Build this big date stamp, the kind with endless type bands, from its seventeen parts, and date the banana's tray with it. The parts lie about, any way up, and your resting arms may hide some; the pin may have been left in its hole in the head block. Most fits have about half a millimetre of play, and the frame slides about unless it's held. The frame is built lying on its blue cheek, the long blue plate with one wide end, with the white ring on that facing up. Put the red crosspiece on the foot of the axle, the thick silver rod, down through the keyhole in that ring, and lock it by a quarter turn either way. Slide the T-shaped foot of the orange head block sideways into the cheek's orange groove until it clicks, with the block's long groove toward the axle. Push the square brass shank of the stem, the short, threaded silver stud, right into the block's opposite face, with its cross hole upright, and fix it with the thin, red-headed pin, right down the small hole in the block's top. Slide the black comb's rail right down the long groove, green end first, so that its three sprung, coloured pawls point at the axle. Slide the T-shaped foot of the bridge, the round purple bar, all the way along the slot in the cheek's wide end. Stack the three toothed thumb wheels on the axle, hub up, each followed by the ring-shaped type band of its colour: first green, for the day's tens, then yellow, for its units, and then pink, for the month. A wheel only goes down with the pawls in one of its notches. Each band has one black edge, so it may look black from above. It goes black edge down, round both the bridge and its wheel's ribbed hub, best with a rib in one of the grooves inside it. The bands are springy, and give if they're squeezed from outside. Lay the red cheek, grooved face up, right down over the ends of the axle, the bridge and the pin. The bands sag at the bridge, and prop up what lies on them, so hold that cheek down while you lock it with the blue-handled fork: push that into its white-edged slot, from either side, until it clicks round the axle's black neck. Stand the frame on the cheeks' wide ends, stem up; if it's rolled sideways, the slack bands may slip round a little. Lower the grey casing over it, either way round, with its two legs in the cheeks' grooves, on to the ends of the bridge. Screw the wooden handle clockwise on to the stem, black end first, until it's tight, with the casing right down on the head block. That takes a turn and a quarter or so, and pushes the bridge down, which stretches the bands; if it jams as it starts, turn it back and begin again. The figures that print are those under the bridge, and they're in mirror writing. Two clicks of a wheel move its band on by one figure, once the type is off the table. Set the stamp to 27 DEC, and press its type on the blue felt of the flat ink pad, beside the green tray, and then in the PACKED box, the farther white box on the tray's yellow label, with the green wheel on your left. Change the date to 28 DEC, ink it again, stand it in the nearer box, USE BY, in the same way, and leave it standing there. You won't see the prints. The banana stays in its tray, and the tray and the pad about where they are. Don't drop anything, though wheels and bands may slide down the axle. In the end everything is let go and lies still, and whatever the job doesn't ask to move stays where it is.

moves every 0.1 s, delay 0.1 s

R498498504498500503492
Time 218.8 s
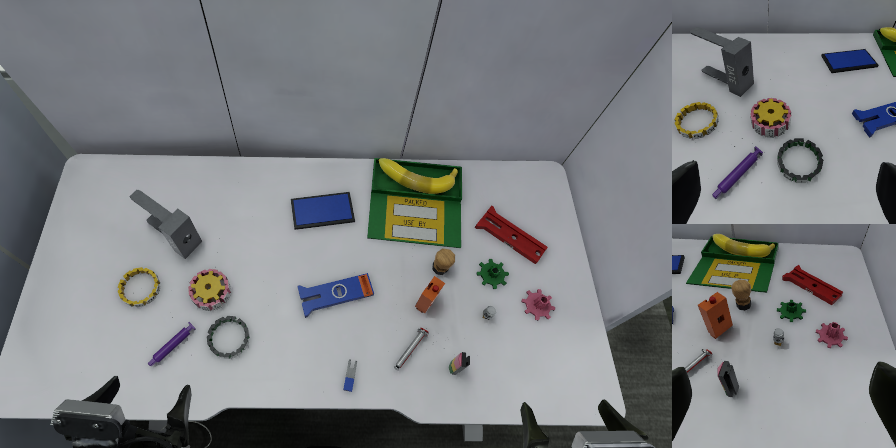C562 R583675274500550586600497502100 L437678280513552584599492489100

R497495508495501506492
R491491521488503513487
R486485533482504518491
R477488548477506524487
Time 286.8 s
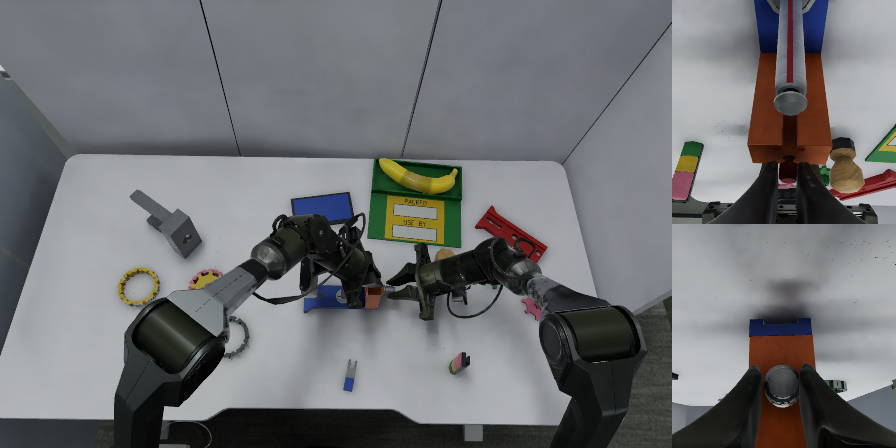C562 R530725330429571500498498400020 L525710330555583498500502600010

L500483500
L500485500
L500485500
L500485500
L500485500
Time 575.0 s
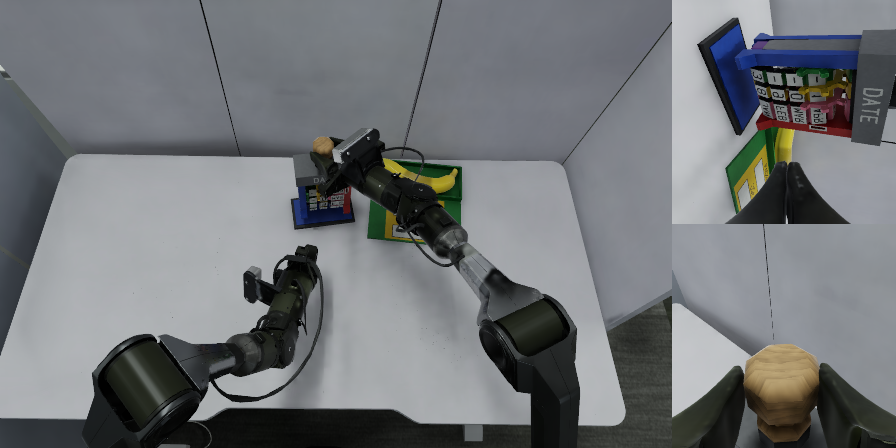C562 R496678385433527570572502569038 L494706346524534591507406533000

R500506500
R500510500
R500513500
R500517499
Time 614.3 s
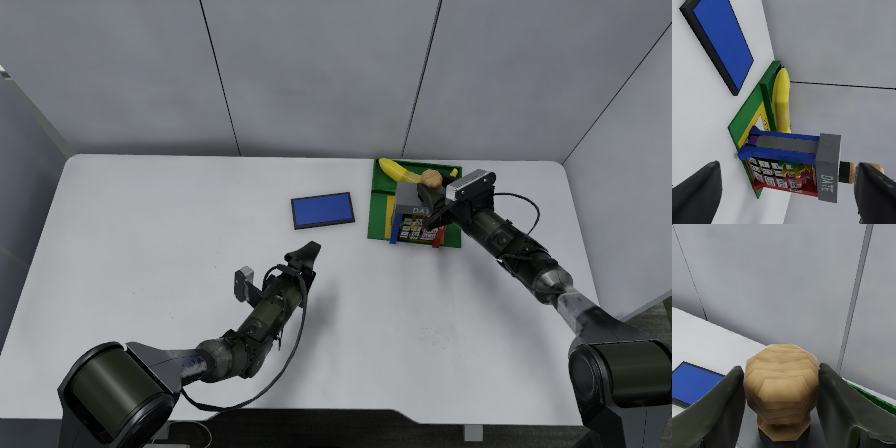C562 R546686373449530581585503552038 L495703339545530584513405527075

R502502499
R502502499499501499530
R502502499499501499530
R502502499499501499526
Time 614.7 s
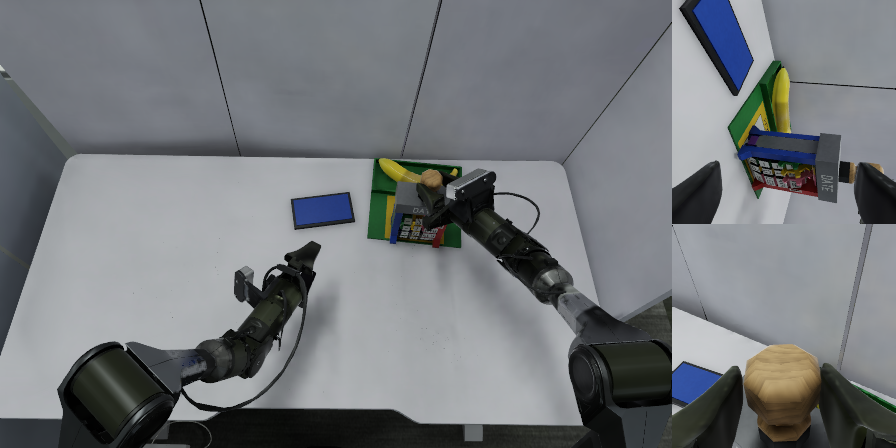C562 R547685373449530581585504552051 L495703339545530584513405527075

R502504499499501498507
R502505500
R501505500
R500504499
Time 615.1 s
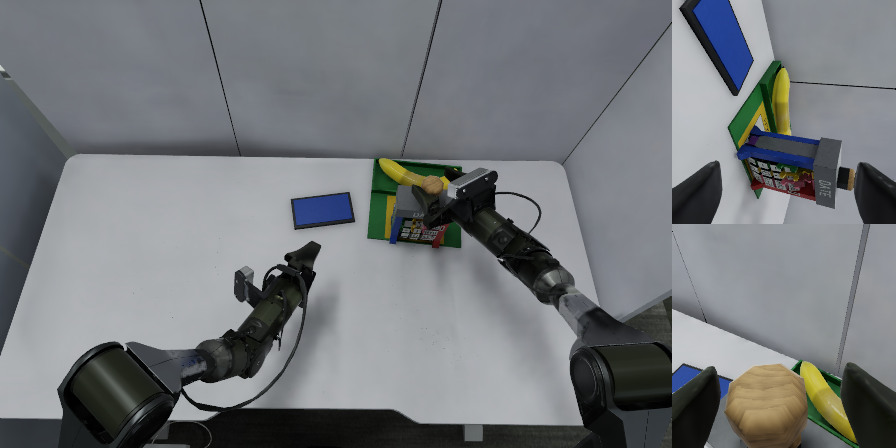C562 R547685373450531581586504551067 L495703339545530584513405527075

R500503499
R500502500
R503501497
R505500494
R511493485
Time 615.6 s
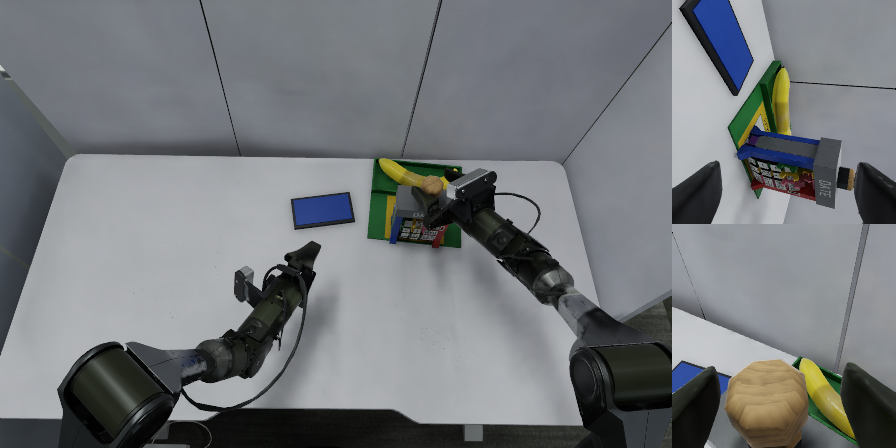C562 R547685373450532581586503551067 L495703339545530584513405527075

R515486478
R513487483
R516482479
R519477472
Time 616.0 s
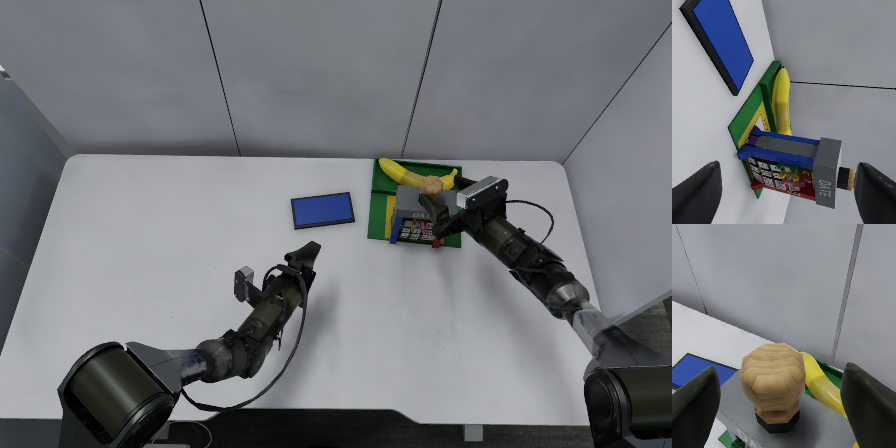C562 R550682367451532581586502551067 L495703339545530584513405527075

R519477472
R515480477
R508489487
R504496494
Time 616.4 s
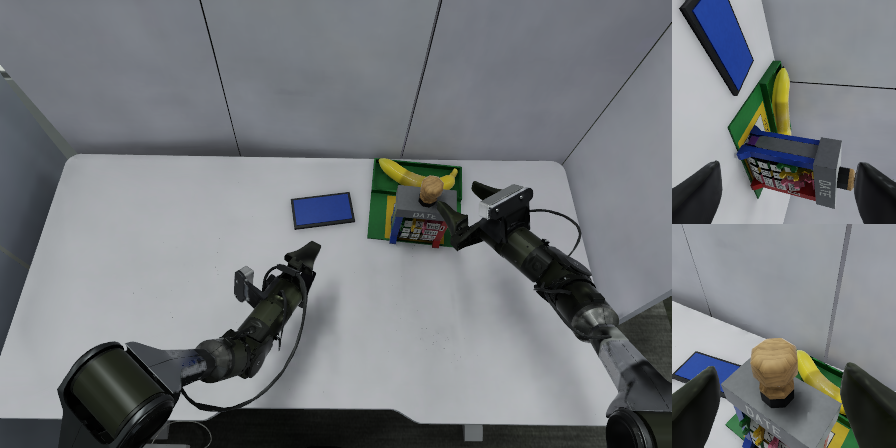C562 R555674359451531581586502551067 L495703339545530584513405527075

R502500498
hold
hold
hold
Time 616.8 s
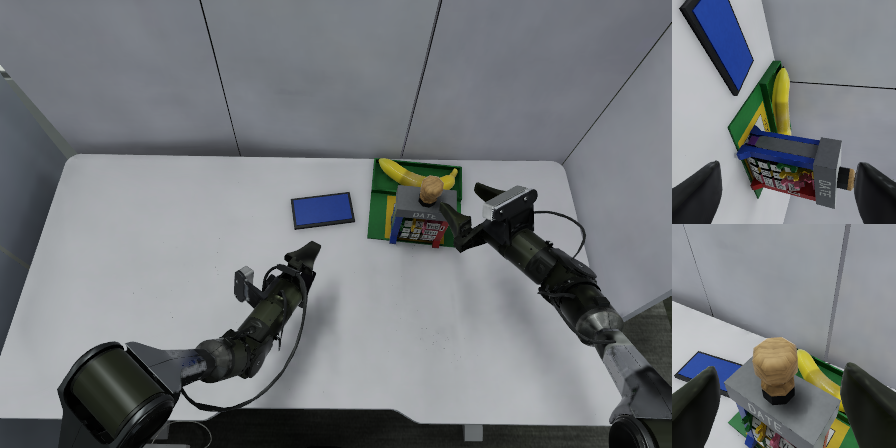C562 R556674358451531581586502551067 L495703339545530584513405527075

hold
hold
hold
hold
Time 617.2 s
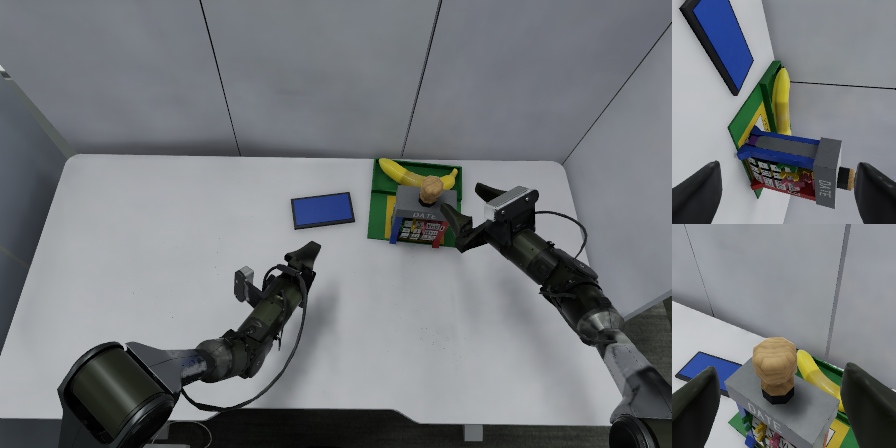C562 R556674358450531581586502552067 L495703339545530584513405527075

hold
hold
hold
hold
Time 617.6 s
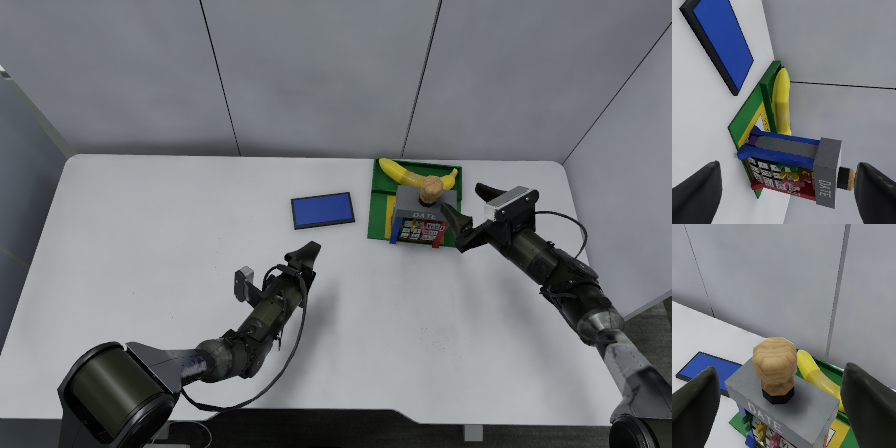C562 R556674358450531581586503552067 L495703339545530584513405527075

hold
hold
hold
hold
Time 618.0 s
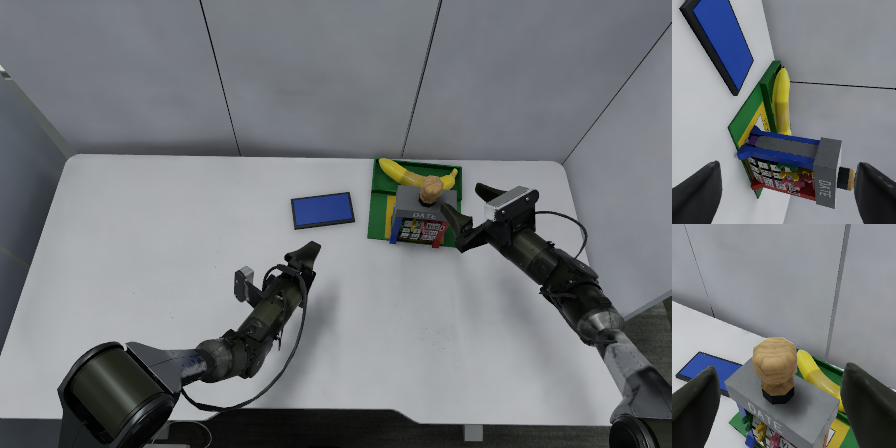C562 R556674358450531581586503552067 L495703339545530584513405527075

hold
hold
hold
hold
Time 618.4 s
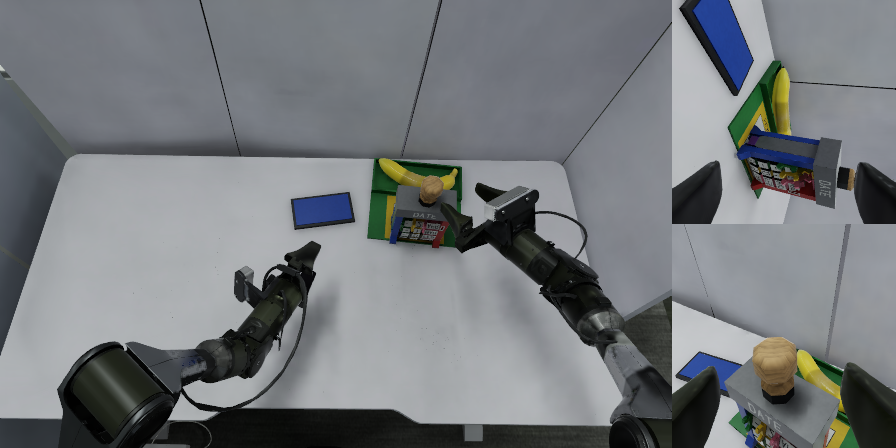C562 R556674358450531581586503552067 L495703339545530584513405527075

done
